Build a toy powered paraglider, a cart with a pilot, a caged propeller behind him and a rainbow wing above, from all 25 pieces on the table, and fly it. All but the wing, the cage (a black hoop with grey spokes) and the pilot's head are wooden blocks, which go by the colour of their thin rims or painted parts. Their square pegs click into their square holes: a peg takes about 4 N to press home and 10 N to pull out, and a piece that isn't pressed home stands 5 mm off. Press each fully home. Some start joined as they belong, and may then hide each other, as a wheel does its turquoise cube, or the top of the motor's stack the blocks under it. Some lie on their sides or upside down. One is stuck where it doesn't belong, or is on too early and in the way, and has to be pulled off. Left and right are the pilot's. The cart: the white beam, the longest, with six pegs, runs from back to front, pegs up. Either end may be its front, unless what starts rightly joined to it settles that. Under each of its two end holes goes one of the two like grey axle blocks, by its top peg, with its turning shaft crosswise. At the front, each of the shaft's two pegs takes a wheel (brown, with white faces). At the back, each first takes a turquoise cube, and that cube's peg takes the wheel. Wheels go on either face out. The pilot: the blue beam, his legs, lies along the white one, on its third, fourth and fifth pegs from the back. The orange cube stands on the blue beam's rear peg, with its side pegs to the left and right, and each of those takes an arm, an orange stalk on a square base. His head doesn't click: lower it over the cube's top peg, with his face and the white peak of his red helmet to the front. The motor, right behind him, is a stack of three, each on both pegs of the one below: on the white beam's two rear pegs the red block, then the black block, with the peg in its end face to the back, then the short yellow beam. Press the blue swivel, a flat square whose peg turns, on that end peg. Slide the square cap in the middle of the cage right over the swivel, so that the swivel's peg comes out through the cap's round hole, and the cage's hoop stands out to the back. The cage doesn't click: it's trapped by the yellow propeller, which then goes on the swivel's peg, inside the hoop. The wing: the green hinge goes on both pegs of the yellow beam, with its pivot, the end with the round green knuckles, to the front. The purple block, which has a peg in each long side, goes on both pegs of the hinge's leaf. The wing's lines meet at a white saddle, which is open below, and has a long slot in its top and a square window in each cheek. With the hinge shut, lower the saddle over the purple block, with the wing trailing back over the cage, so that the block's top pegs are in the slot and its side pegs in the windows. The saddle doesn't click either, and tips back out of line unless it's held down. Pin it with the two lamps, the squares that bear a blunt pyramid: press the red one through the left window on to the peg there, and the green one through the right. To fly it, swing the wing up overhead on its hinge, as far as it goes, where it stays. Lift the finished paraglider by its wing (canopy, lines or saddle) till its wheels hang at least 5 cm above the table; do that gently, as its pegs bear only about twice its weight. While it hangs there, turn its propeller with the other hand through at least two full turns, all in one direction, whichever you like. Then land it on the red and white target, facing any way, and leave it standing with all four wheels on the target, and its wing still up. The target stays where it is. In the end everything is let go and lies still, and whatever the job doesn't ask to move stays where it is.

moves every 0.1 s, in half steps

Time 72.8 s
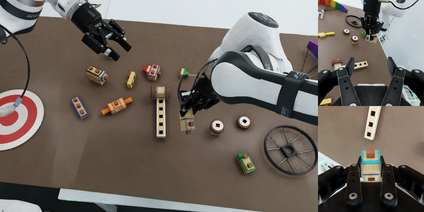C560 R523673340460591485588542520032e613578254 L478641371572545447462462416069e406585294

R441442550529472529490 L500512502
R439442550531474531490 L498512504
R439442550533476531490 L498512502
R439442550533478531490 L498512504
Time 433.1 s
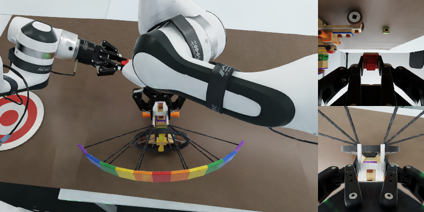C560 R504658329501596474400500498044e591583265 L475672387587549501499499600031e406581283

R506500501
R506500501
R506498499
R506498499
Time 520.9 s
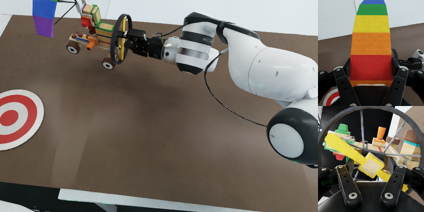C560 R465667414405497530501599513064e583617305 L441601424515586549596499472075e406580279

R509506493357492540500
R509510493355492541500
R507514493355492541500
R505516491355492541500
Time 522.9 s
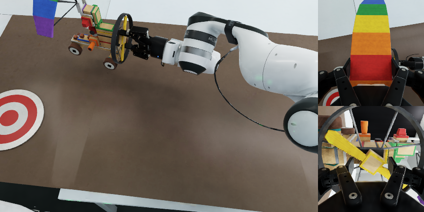C560 R468667414405498531501400497064e591618309 L442601424515586549596499472075e406580279

R548510477537496488500
R536502474582496474500
R521498474617496462500
R514498475632496457500
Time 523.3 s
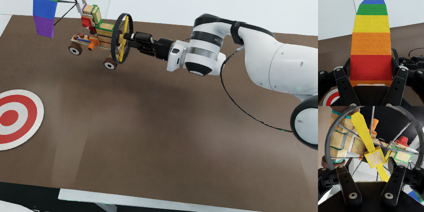C560 R472668414405497531489410458064e594617309 L442601424515586549596499472075e406580279

R510500479638496454500
R508502481640498454500
R508502481642498454500
R506500481642498454500
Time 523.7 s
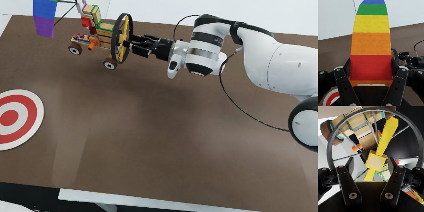C560 R472668413405497531472465410064e593616308 L442601424515586549596499472075e406580279

R508498481642498454500
R508498483642498454500
R508496483642498454500
R509496485642498454500
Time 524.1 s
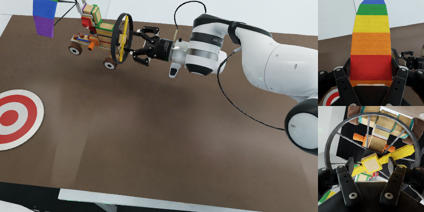C560 R472668413405498530472542414064e591615307 L442601424515586549596499472075e406580279

R509496485642498454500
R509496485642498456500
R509496487642498456500
R509496487642500456500
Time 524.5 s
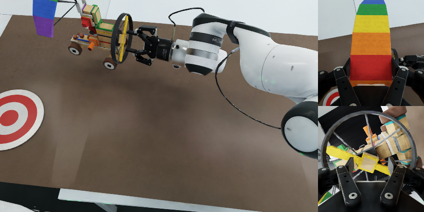C560 R472668413405498530486590459064e589614306 L442601424515586549596499472075e406580279

R509496487642500456500
R507496485642498456500
R501496486601498468500
R495496488558496482500
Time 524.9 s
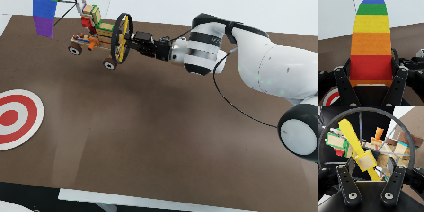C560 R472668413405498530508595531064e587614305 L442601424515586549596499472075e406580279

R489494491525496491500
R485494495510496497500
R484494500506498497500
R484496504
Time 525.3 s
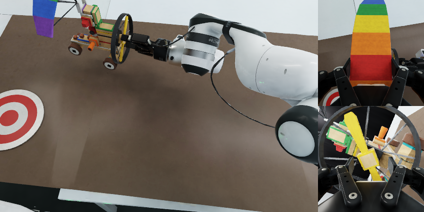C560 R469667412404498529509592537064e586614305 L442601424515586549596499472075e406580279

R482500506
R483504510
R481506512
R487510511
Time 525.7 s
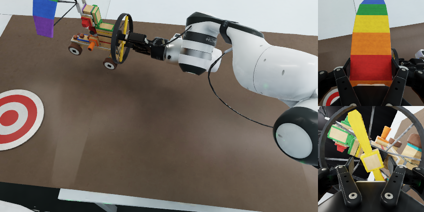C560 R467666412404498529510592538064e584614304 L442601424515586549596499472075e406580279

R491512511
R495514511
R497512510
R497510510
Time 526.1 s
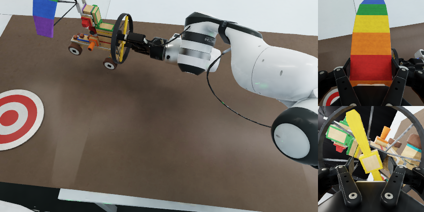C560 R467666412404499529510592539064e584614304 L442601424515586549596499472075e406580279

R497508508
R496506504
R498502502
hold
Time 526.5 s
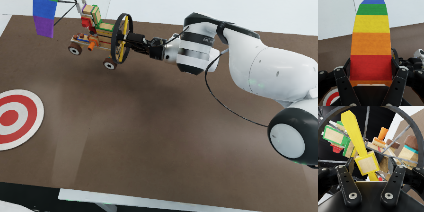C560 R466668413404499529511591539064e583616305 L442601424515586549596499472075e406580279

hold
hold
R502500496
R500500496
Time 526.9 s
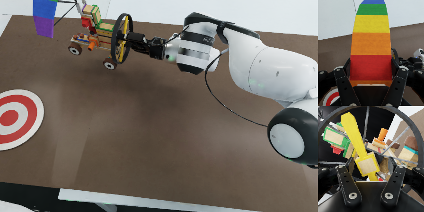C560 R466668414404499529510592538064e583616305 L442601424515586549596499472075e406580279

R500500496
R500500496
R500500496
R500500496
R500500496
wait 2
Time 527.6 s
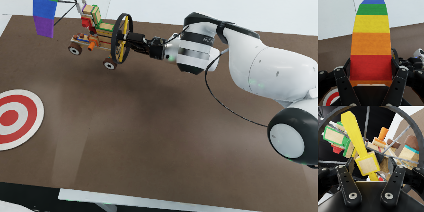C560 R466667413404499529510592538064e583616305 L442601424515586549596499472075e406580279

hold
R502500498457498512500
R502500498416498525500
R502500500383498536500
R502498502371498539500
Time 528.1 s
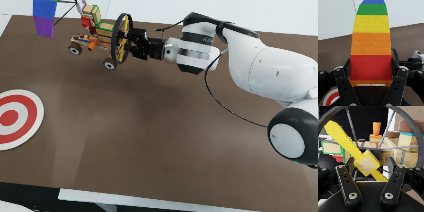C560 R466668413404500528502600506064e583616305 L442601424515586549596499472075e406580279

R504498504365500542500
R505498506364500542500
R505498506364502544500
R507502507364502542500
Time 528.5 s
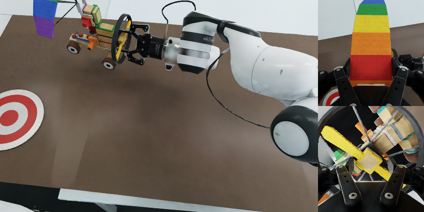C560 R465667412404500527481571433064e585616306 L442601424515586549596499472075e406580279

R507506507364502542500
R507508507364500542500
R505506506364500542500
R502502504364500542500
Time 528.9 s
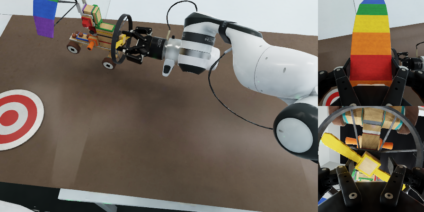C560 R466668413404499527473503404064e586617307 L442601424515586549596499472075e406580279

R503500506362500542500
R505502506362502542500
R505502506363502540500
R505504506363502540500
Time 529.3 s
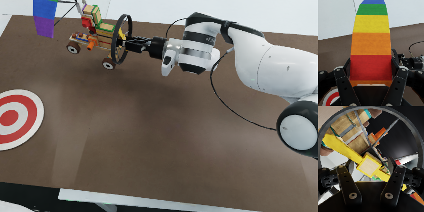C560 R466667413404499527481434428064e588618308 L442601424515586549596499472075e406580279

R502504504361502540500
R502504504361502540500
R504504504361500540500
R504504504361500540500
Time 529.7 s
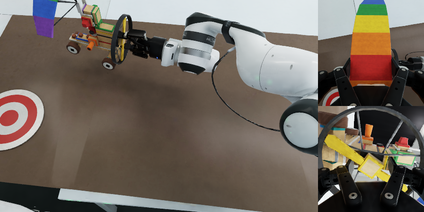C560 R466667413404499527499400492064e589619309 L442601424515586549596499472075e406580279

R504504504404502528500
R504504504445504516500
R526502497476504504500
R545502491488504499500
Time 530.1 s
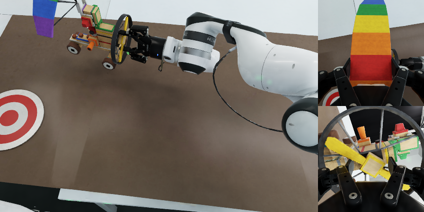C560 R466668413404499527508403522064e591619309 L442601424515586549596499472075e406580279

R559502486494504497500
R555498482495502494500
R540494480540500482500
R524490476586498471500
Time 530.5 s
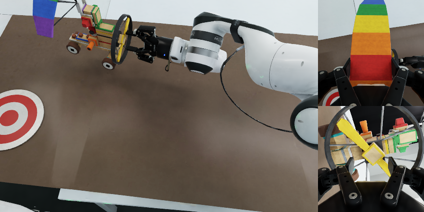C560 R472669414404500528504401515064e594617309 L442601424515586549596499472075e406580279

R512490477621498462500
R510494479636498456500
R508496483642500456500
R509496485646500453500
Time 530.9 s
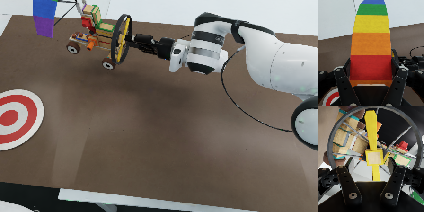C560 R473669413404500528485414451064e594616308 L442601424515586549596499472075e406580279

R507494485648500453500
R507492485648500453500
R507490485648498455500
R507490487648498455500
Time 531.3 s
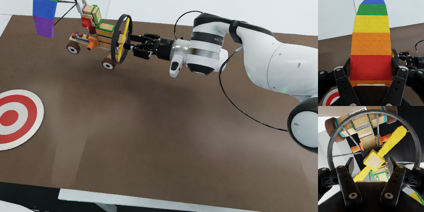C560 R473669413404500528473476407064e592615308 L442601424515586549596499472075e406580279

R507490487648500455500
R507492489648500455500
R507490489648500455500
R507488489648500455500
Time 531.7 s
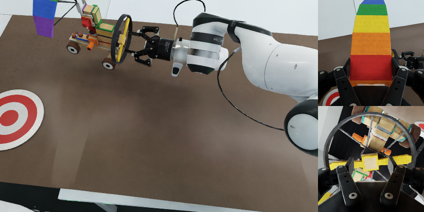C560 R473669412404501527478552418064e590614307 L442601424515586549596499472075e406580279

R507488491648500457500
R507486491648500457500
R507486493648502457500
R507486493649502459500
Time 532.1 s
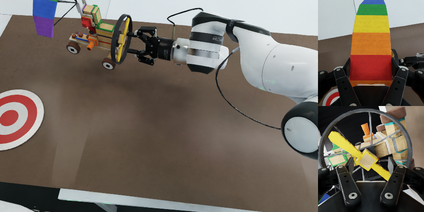C560 R473669412403502526496597477064e589614306 L442601424515586549596499472075e406580279

R500486496604504471500
R494488499561504484500
R486488501529504493500
R482486506516506496500
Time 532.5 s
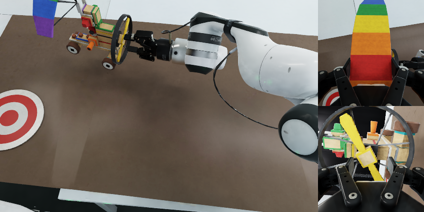C560 R471669411403502525505599510064e587613305 L442601424515586549596499472075e406580279

R483488510510506499500
R483490514508508499500
R483496516506508499500
R482498520506508499500
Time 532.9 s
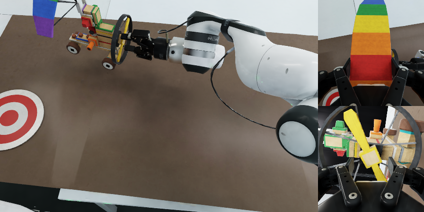C560 R469667411403502525505599511064e586613304 L442601424515586549596499472075e406580279

R482500520504508500500
R486502522504508502500
R490504519504508502500
R494504519502508502500
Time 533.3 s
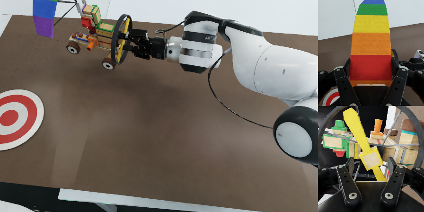C560 R467667411403502525505599512064e585614305 L442601424515586549596499472075e406580279

R498504518502508500500
R498502516502508500500
R498500516504508500500
R497500512502506502500
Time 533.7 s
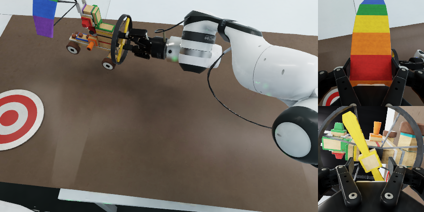C560 R467667412404502527506599512064e584615305 L442601424515586549596499472075e406580279

R497500508
R499502506
R500502504
hold
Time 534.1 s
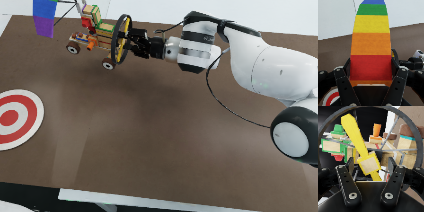C560 R467668413404502528505599513064e584616305 L442601424515586549596499472075e406580279

hold
hold
hold
R500498498457500512500
R502498498414502525500
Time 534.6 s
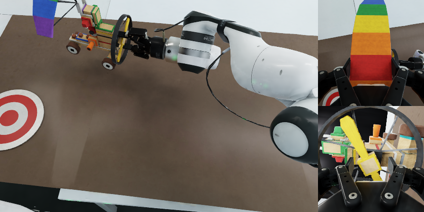C560 R467668413404501528502600504064e584616305 L442601424515586549596499472075e406580279

R500500498377502534500
R500500498361500540500
R502500496356500543500
R504500498354500543500
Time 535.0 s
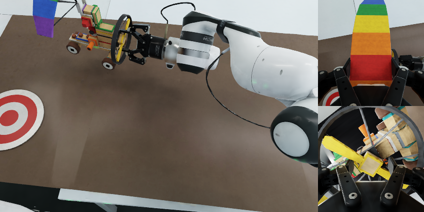C560 R466667413404501530483579441064e584616306 L442601424515586549596499472075e406580279

R506502497352498543500
R506502497354498543500
R506502497354498543500
R506502495354498543500
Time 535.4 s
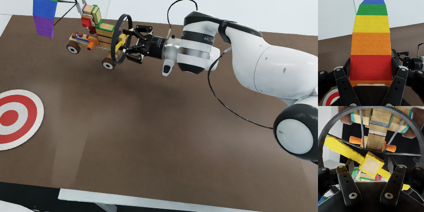C560 R466668414405501530470511405064e586617307 L442601424515586549596499472075e406580279

R504502496354498543500
R503502494354496543500
R503502494354496543500
R503502494354496543500
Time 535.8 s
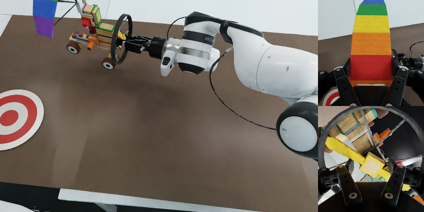C560 R466668414405501530474445420064e587617307 L442601424515586549596499472075e406580279

R505502493354498543500
R505500493354498543500
R505500493354498543500
R505500493354498545500
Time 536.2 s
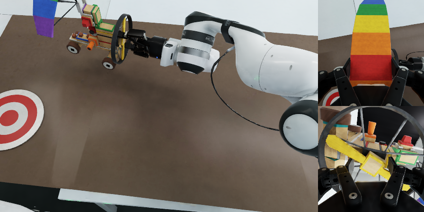C560 R466668414405502530492402481064e588618308 L442601424515586549596499472075e406580279

R505500493397496531500
R505500493442496518500
R515500490475496511500
R523502488487496507500
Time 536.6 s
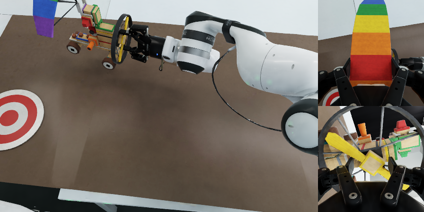C560 R466668414405501530506403522064e590618309 L442601424515586549596499472075e406580279

R528502483491494507500
R530500481493494507500
R528496477495494507500
R527494473497494506500
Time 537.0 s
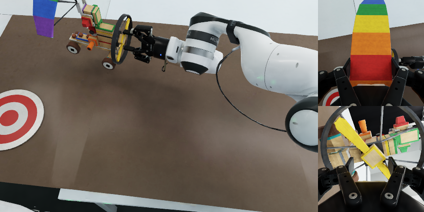C560 R470669415405500531508403523064e592618309 L442601424515586549596499472075e406580279

R525494471497494506500
R523492470499494506500
R519490470499494506500
R515488472500494504500
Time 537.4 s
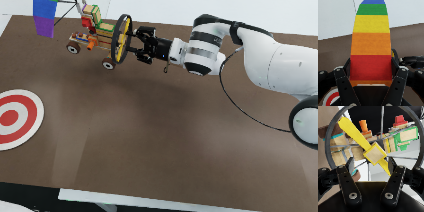C560 R472670414405498530509403524064e594618310 L442601424515586549596499472075e406580279

R511486473
R509486473
R507486473
R509486473
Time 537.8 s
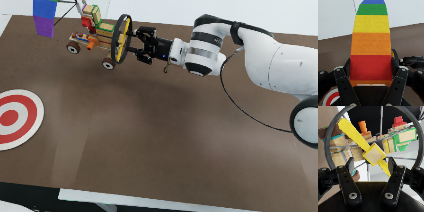C560 R472669413404497529510403524064e594618310 L442601424515586549596499472075e406580279

R510488477
R510494481
R507498485
R501502490
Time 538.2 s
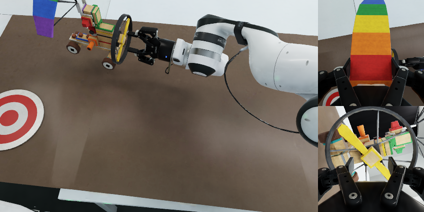C560 R473668411404497528510404524064e596616309 L442601424515586549596499472075e406580279

R498502496
R496502500
R496502504
R496502504
R496502504
R496502504
R496502504
R496502504
R496502504
R496502504
R496502504
R496502504
R496502504
R496502504
R496502504
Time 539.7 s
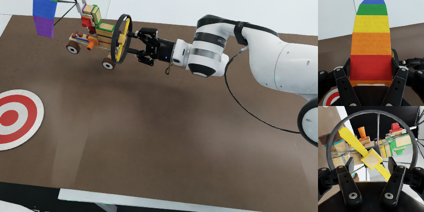C560 R473668410404497528510403524064e596615308 L442601424515586549596499472075e406580279

R498502504
R498504504
R500504504
hold
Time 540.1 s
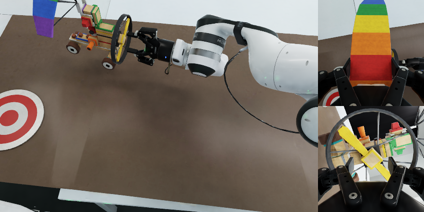C560 R473668411404497528510404524064e596616309 L442601424515586549596499472075e406580279

hold
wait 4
R500500502
R500500502543502488500
R500500502588504475500
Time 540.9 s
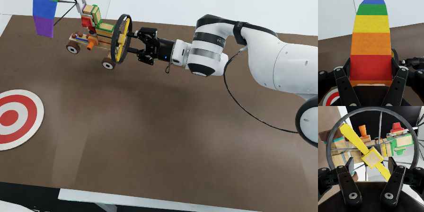C560 R473668411404498528507401515064e596616309 L442601424515586549596499472075e406580279

R500500500625504465500
R500498498643504462500
R500494496649504459500
R502492496651504459500
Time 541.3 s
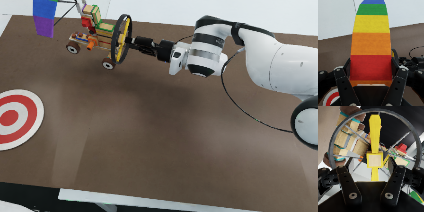C560 R473670412404498528487416448064e594616309 L442601424515586549596499472075e406580279

R502490496653504459500
R504488496653504459500
R504486496654504456500
R505484493654504456500
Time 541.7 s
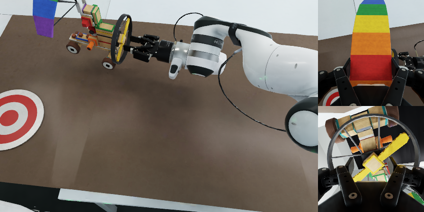C560 R472671412404497528473481406064e592617308 L442601424515586549596499472075e406580279

R505482491654504456500
R507482491652504457500
R507482491652506457500
R509482491653506459500
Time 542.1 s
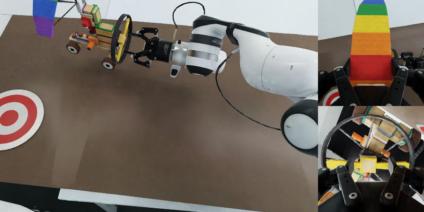C560 R472671412404498527477558422064e590616308 L442601424515586549596499472075e406580279

R509482493649506461500
R509480493610504473500
R510480495612506473500
R504480498577506482500
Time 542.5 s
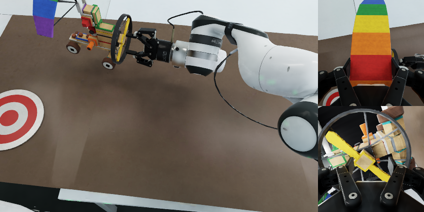C560 R472671412403498526491595471064e588616307 L442601424515586549596499472075e406580279

R496480500549506489500
R488480501524504498500
R486480505512504501500
R487484507508506501500
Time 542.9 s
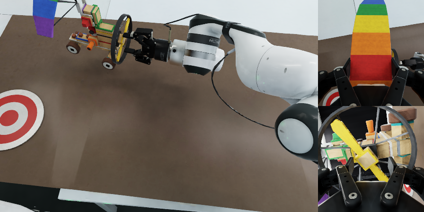C560 R469669412403498525494599485064e586616306 L442601424515586549596499472075e406580279

R487490509504506502500
R487496511504506502500
R487498513502506502500
R486500518502506502500
